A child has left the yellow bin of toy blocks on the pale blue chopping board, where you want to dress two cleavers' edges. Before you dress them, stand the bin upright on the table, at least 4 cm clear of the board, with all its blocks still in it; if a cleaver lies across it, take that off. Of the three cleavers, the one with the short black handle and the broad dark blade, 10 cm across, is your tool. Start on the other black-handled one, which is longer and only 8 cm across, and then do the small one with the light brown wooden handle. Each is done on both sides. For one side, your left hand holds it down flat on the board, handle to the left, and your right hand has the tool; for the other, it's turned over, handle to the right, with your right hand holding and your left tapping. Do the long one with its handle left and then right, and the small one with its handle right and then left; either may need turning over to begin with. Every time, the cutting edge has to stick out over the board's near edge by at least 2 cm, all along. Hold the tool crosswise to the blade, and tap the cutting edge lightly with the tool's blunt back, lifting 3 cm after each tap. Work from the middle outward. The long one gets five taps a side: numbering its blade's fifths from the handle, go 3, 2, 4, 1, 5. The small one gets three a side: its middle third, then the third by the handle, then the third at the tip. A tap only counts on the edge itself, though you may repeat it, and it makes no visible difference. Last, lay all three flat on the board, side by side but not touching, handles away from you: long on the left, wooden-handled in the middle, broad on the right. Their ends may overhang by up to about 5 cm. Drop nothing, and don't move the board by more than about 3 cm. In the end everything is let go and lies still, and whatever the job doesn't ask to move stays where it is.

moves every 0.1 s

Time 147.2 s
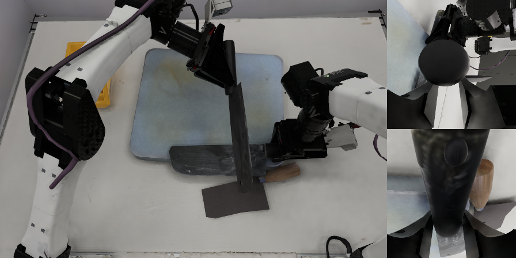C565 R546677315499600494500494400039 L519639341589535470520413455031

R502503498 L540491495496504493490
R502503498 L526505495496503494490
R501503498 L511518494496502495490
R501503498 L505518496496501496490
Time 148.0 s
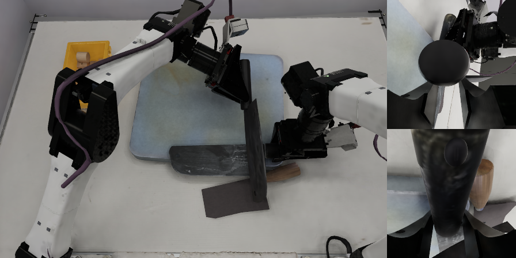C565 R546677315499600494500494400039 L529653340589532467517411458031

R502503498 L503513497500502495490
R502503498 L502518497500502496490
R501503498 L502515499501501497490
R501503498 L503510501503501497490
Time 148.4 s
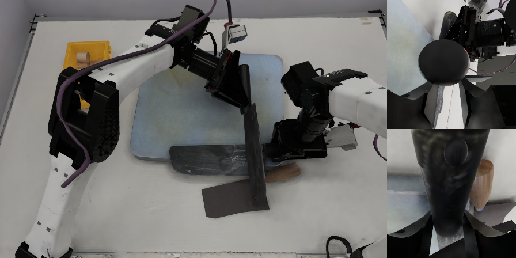C565 R546677315499600494500494400039 L528655338589529465515409462031

R501503498 L503484502504501497490
R502503498 L503459503504501498490
R502503498 L502441503504501498490
R502503498 L502429501504501498490
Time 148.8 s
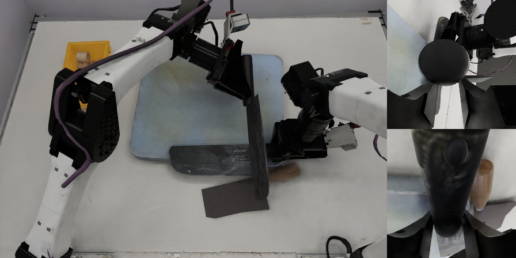C565 R546677315499600494500494400039 L529649340590529466514410459031

R501503498 L500450496
R501503498 L497477491496501502490
R501503498 L497496491494501503490
R502503498 L498501492495501502490
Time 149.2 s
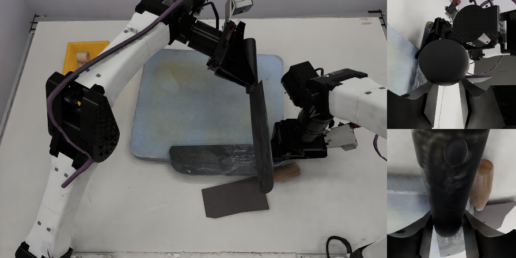C565 R546677315499600494500494400039 L529637340590529467513411457031

R502503498 L499499495
R502503498 L500499497
R502503498 L500499497
R501503498 L500498498
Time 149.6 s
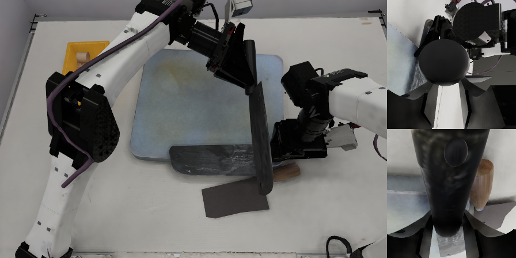C565 R546677315499600494500494400039 L529637340590529466513410458031

R501503498 L500498499
R501503498 L500498499
R502503498 L501498500
R502503498 L501498500
R502503498 L501498500
R502503498
R502503498
R501503498
R501503498
R501503498
R502503498 L506497502501500497490
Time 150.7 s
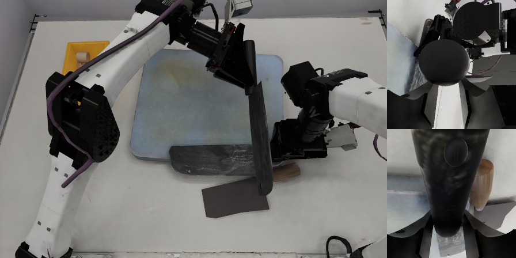C565 R546677315499600494500494400039 L529637340590529466513410458031

R502503498 L511496504503499494490
R502503498 L510511504503499494490
R501503498 L507527501501499496490
R501503498 L504518498502500497490
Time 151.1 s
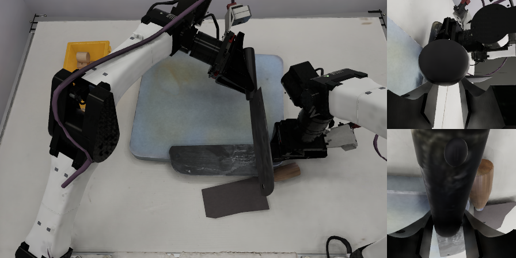C565 R546677315499600494500494400039 L530646341590527467512409460031

R501503498 L504509498504500496490
R502503498 L504506500505500496490
R502503498 L503512498504500497490
R502503498 L502514497502500498490
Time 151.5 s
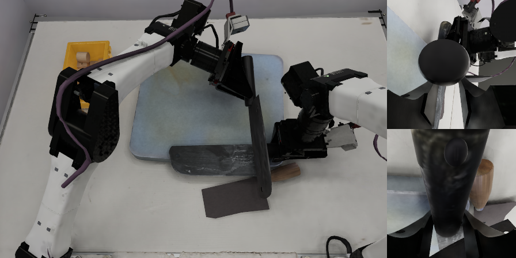C565 R546677315499600494500494400039 L531652341591526468511410458031

R502503498 L502512497
R501503498 L503514498503500498490
R501503498 L503511499504500499490
R501503498 L502509500504499500490
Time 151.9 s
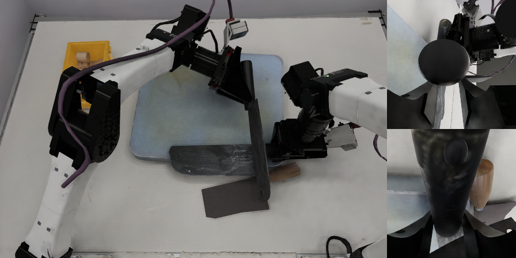C565 R546677315499600494500494400039 L531654340591523466508409460031

R502503498 L502485502505499501490
R502503498 L502463502505499501490
R502503498 L502446502504498501490
R502503498 L502434501504498501490
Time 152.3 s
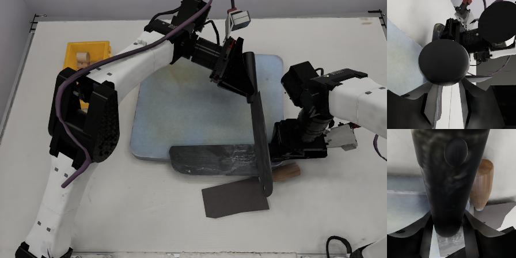C565 R546677315499600494500494400039 L531646342591522466506410457031

R502503498 L485452497502497503490
R501503498 L469468495500496505490
R501503498 L455484495499495507490
R501503498 L459490497500496506490
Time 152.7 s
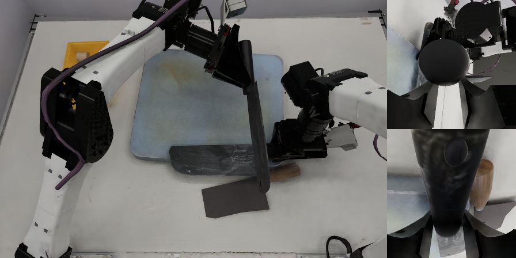C565 R546677315499600494500494400039 L526638342591524467508410457031

R502503498 L455493498501495506490
R502503498 L454494495501496506490
R502503498 L451494491501497506490
R501503498 L461490490502498505490
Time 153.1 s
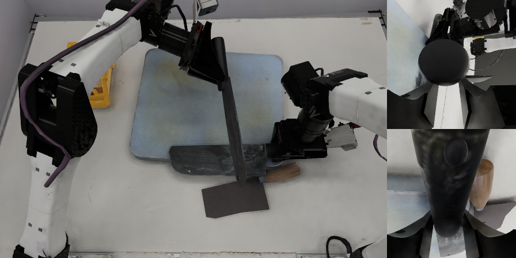C565 R546677315499600494500494400039 L513639345592527472513410458031

R501503498 L461491488502498505490
R501503498 L456493488501498506490
R502503498 L450495488500497507490
R502503498 L458495488499498507490
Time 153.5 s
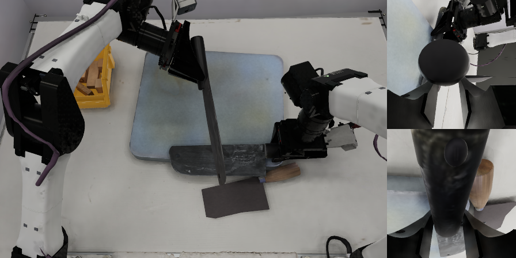C565 R546677315499600494500494400039 L502639346593528475515411456031

R502503498 L457494488499498507490
R502503498 L456493486499499507490
R502503498 L452492485499499508490
R501503498 L462491484499500507490
